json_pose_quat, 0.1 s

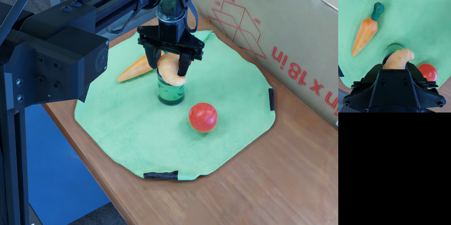R 319 171 82, 0 1 -100, 56 -83 -1, 36. Camera 39 -205 590, 35 48 -80, 80 -59 0
{"arm": {"position": [0.319, 0.171, 0.082], "rotation": [0.003, -0.957, -0.291, -0.001], "gripper": 0.036}}

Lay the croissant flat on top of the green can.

{"arm": {"gripper": 0.051}}
